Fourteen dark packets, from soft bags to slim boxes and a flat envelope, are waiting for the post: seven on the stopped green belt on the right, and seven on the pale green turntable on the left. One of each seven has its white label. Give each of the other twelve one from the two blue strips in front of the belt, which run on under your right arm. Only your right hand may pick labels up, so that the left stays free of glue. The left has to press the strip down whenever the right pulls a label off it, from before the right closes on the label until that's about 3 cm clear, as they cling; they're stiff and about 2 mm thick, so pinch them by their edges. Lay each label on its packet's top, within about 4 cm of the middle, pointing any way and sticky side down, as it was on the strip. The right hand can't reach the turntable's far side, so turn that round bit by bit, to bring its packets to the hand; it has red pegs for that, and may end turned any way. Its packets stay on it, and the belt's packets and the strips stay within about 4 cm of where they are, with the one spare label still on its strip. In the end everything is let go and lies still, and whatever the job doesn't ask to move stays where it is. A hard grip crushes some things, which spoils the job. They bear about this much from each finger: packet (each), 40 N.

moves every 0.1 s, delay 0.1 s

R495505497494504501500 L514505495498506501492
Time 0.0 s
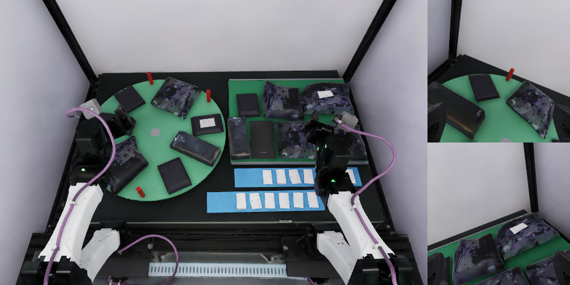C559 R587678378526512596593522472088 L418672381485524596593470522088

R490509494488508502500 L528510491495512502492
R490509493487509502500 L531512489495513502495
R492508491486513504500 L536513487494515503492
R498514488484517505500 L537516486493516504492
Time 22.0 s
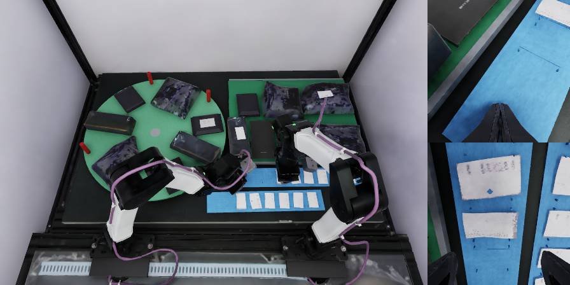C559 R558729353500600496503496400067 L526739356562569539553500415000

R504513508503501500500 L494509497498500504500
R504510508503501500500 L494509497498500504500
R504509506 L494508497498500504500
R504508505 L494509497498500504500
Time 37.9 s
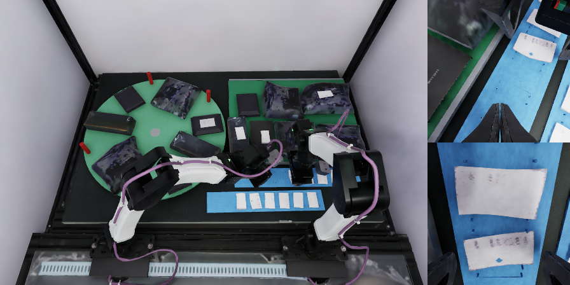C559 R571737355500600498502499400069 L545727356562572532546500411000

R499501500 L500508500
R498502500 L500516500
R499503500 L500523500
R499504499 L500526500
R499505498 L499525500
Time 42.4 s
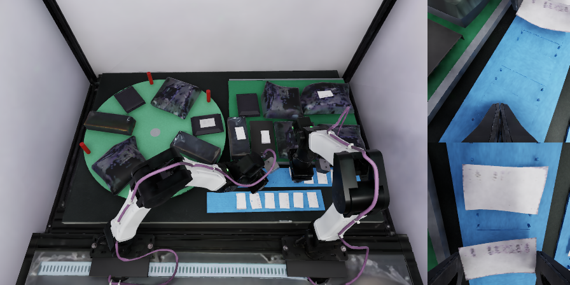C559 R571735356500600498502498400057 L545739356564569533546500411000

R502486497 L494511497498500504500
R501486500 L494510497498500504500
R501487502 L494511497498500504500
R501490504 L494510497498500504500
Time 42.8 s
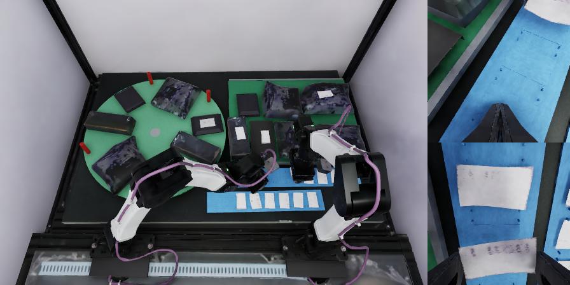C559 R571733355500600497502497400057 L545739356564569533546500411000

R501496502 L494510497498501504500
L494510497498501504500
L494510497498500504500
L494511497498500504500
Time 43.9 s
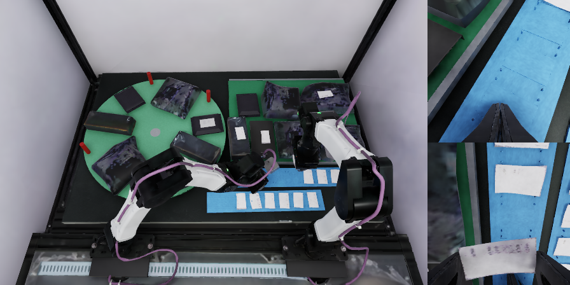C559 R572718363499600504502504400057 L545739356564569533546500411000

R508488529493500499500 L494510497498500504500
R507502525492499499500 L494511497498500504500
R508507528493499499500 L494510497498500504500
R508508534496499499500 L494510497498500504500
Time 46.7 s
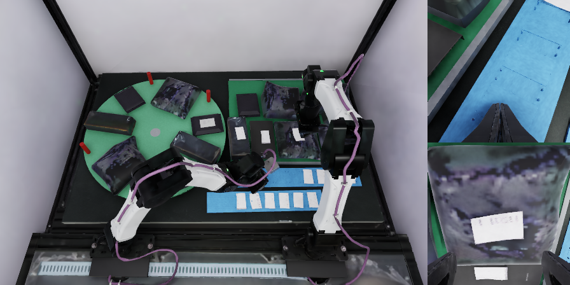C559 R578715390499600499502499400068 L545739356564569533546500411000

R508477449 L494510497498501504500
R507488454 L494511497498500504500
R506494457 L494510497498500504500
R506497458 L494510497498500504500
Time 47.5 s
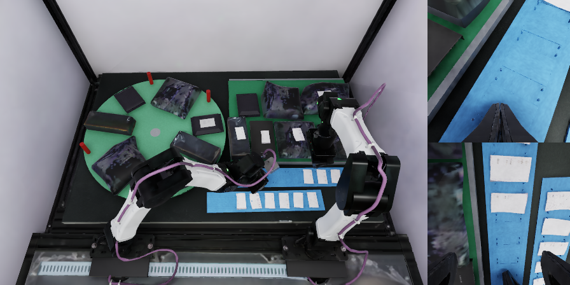C559 R582713361499600494501494400067 L545739356564569533546500411000

R504529495506499499500 L494510497498501504500
R503531499507499499500 L494510497498501504500
R503521504507499499500 L494511497498500504500
R503517508507500499500 L494510497498500504500
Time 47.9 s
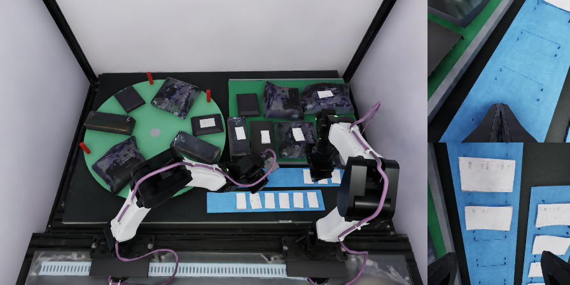C559 R582724353499600492502492400067 L545739356564569533546500411000

R503513512507500499500 L494511497498500504500
R502516509506500499500 L494510497498500504500
R501516506504500499500 L494511497498500504500
R501514505 L494510497498500504500
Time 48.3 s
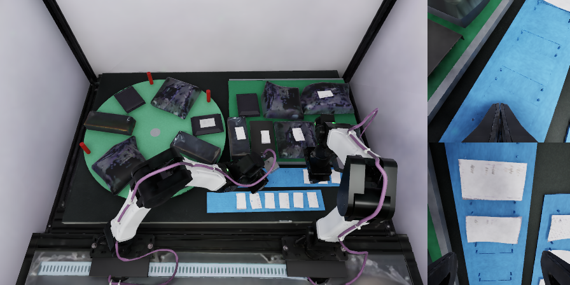C559 R583731354499600497502497400067 L545739356564569533546500411000

R501511506 L494511497498500504500
R501509505 L494510497498501504500
R501508504 L494510497498501504500
R501508503 L494510497498500504500
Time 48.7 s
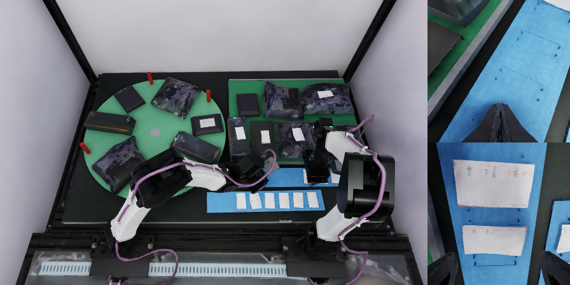C559 R583735354499600497502497400067 L545739356564569533546500411000

R501508503 L494511497498500504500
R501505502 L494511497498500504500
R501503502 L494510497498500504500
R501500502 L494511497498500504500
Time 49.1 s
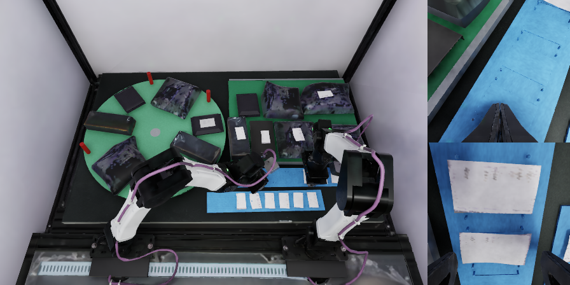C559 R583737354499600498502498400067 L545739356564569533546500411000

R501499502 L494511497498500504500
L494511497498500504500
L494510497498500504500
L494511497498501504500
L494510497498501504500
L494510496498501504500
L494510497498500504500
L494511497498500504500
L494510497498500504500
L494510497498500504500
R500501501 L494511497498500504500
R500502502 L494511497498500504500
R500503501 L494511497498500504500
R500504501 L494510497498500504500
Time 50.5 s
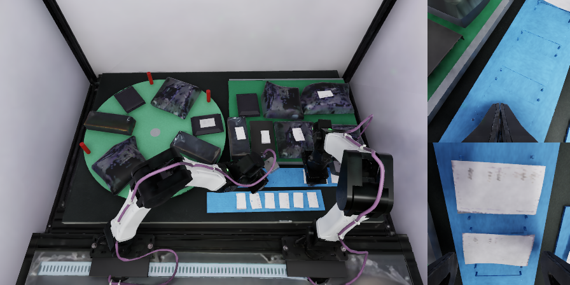C559 R583737355499600499502499400067 L545739356564569533546500411000

R500505500 L494510497498501504500
R500506499 L494510497498501504500
R500506498 L494510497498500504500
R500506498 L494511496498500504500
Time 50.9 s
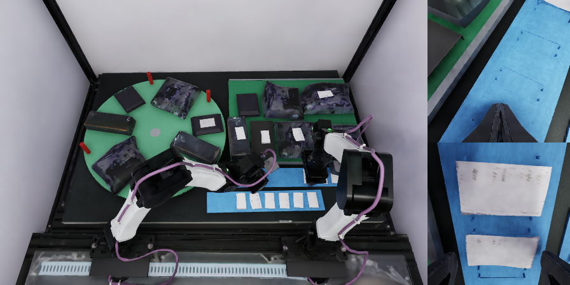C559 R583738356499600499502499400067 L545739356564569533546500411000

R500506498 L494510497498500504500
R500507498 L494511497498500504500
R500507498 L494510497498500504500
R500506498 L494510497498500504500
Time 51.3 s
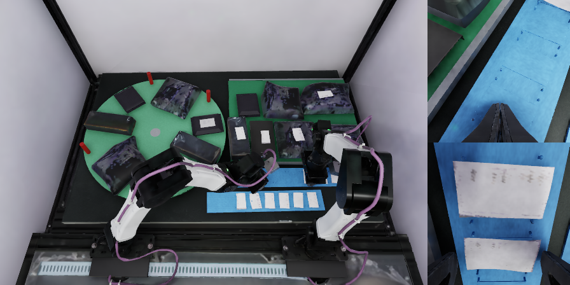C559 R583739356499600499502499400067 L545739356564569533546500411000

R500505498 L494510497498501504500
R500504498 L494510497498501504500
R500503498 L494510497498500504500
R500503498 L494510497498500504500
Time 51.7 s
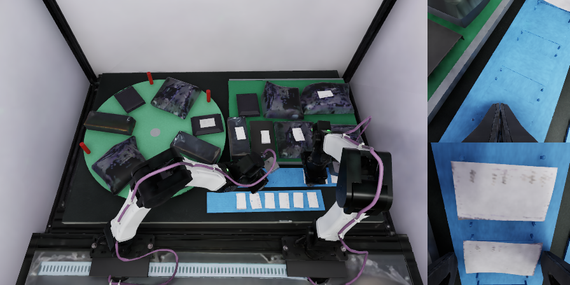C559 R583740356499600500502500400067 L545739356564569533546500411000

R500503498 L494510497498500504500
R500503498 L494510497498500504500
R500503498 L494510497498500504500
R500502498 L494510497498500504500
R500502498 L494511497498500504500
R500502498 L494510497498501504500
R500502498 L494510497498501504500
R500502498 L494511497498500504500
R500502498 L494510497498500504500
R500502498499500500485 L494510497498500504500
R500502498499500500485 L494510497498500504500
R500502497498500500489 L494510497498500504500
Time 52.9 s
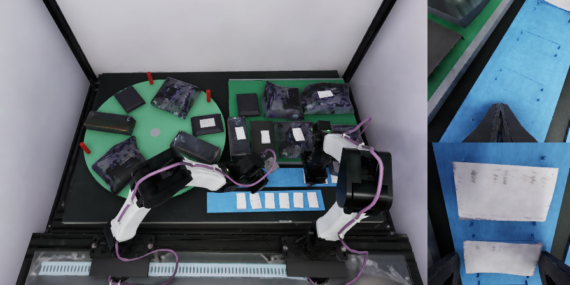C559 R583740356499600500502500400060 L545739356564569533546500411000

R499502497498500500495 L494511497498501504500
R500502497498500500495 L494511496498501504500
R499502497498500500495 L494510496498501504500
R501500498498500500505 L494511497498500504500
R503498498 L494510497498500504500
R503495498 L494510496498500504500
R503492498 L494510497498500504500
R503478499 L494510497498500504500
R503464499 L494511496498501504500
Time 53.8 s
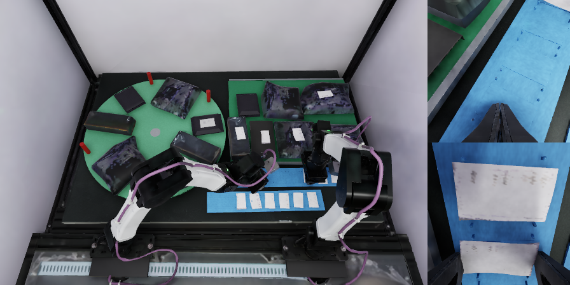C559 R583740356500600500502500400057 L545739356564569533546500411000

R503465499 L494510496498501504500
R503470501 L494510496498501504500
R502478500 L494510497498500504500
R502482500 L494510497498500504500
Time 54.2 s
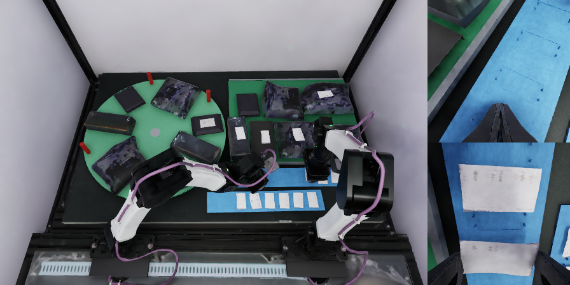C559 R584735355500600496501496400057 L545739356564569533546500411000

R502483503503500500500 L494510497498500504500
R502485505504500500500 L494511496498500504500
R501489504503500500500 L494510497498500504500
R500496502 L494511497498500504500
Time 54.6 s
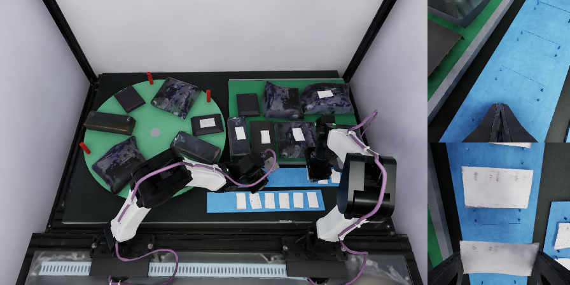C559 R584732355500600497501497400057 L545739356564569533546500411000

L494510497498501504500
L494510497498501504500
R499502501 L494510496498501504500
R499501501 L494510496498500504500
L494510497498500504500
L494510497498500504500
L494510496498501504500
L494510496498501504500
L494510496498500504500
L494510497498500504500
R503479505 L494511497498500504500
R507457509 L494511496498501504500
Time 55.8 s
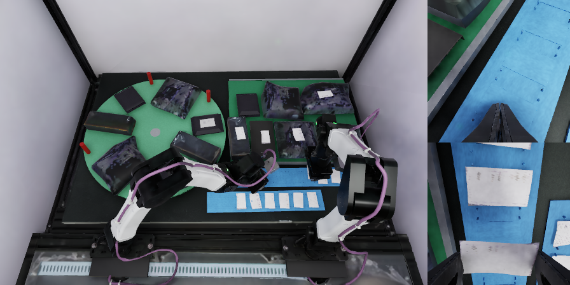C559 R584731355500600498501498400057 L545739356564569533546500411000

R518446519 L494511497498501504500
R527448522 L494510496498500504500
R531469518495499501500 L494510496498500504500
R531488515492497502500 L494510497498500504500
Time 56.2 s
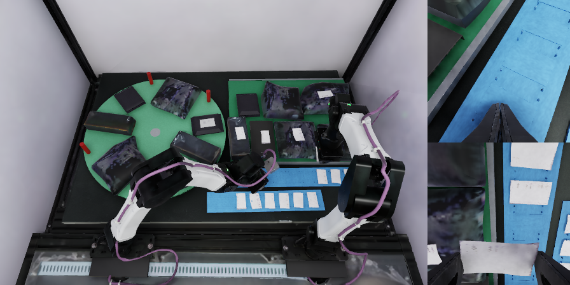C559 R591714366501600506499506400057 L545739356564569533546500411000

R519501505492497502500 L494510496498501504500
R519503509494496502500 L494510496498501504500
R521501515496497501500 L494511496498501504500
R527500523497497501500 L494511497498500504500
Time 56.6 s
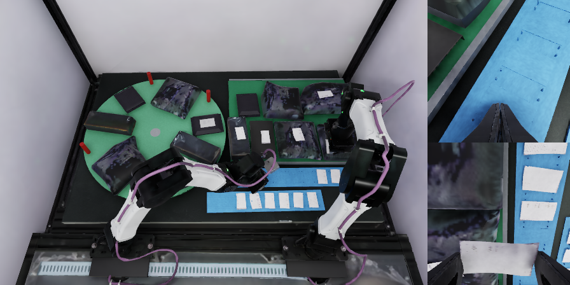C559 R599712372500600501500501400057 L545739356564569533546500411000

R531504527498498501500 L494510497498500504500
R530508525497498501500 L494510497498500504500
R527509522497498501500 L494510497498500504500
R525515521497498501500 L494510497498500504500
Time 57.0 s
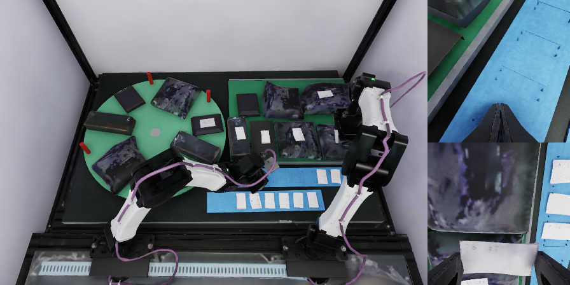C559 R608713381500600501500501400057 L545739356564569533546500411000

R525520520497498501500 L494510496498501504500
R525523520497498501500 L494510496498501504500
R517524512498498501500 L494510497498500504500
R508522503 L494510496498500504500
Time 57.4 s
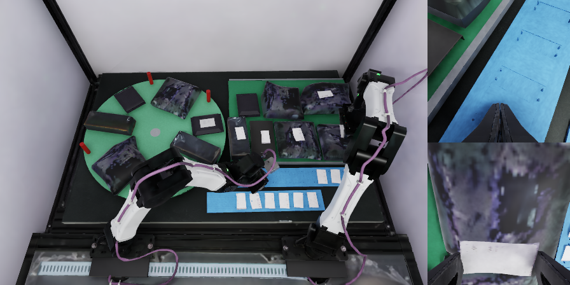C559 R617719390500600500500500400057 L545739356564569534546500411000

R501518498 L494511496498500504500
R500516499 L494510496498501504500
R500513500 L494510496498501504500
R500512500 L494510497498501504500
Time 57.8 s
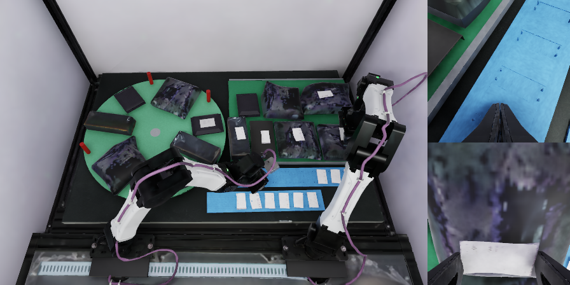C559 R618724390499600498501498400057 L545739356564569534546500411000

R500510500 L494511496498500504500
R500508500 L494510496498500504500
R500506500500499500518 L494510496498500504500
R500506499499499501518 L494511496498501504500
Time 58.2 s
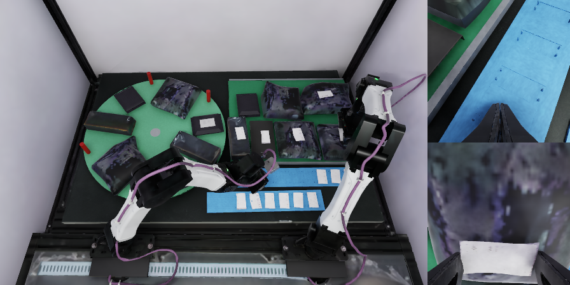C559 R618725390499600498501498400057 L545739356564569534546500411000

R499506498499499501514 L494511497498501504500
R499506498 L494511496498501504500
R499506498 L494510496498500504500
R500505498 L494510496498500504500
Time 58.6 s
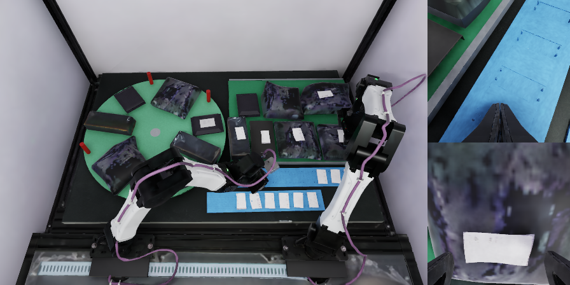C559 R618725390499600499502499400073 L545739356564569534546500411000

R500480499 L494510496498500504500
R500454500 L494510497498501504500
R490441485501501495494 L494511497498501504500
R479440466500501490494 L494511496498501504500
